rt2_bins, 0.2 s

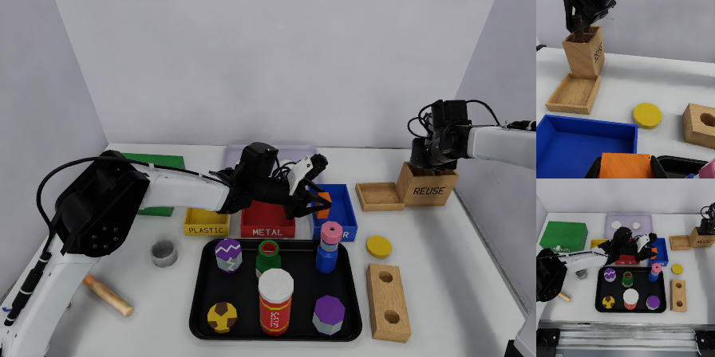R 531 -395 141, 69 -13 -71, 19 98 1, 24. L 376 -119 139, 12 -94 -31, -99 -13 2, 31. Camera -169 5 677, 75 0 -66, 1 -100 1

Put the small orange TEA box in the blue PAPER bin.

0 128 128 128 128 128 128 255 125 127 117 131 129 126 255
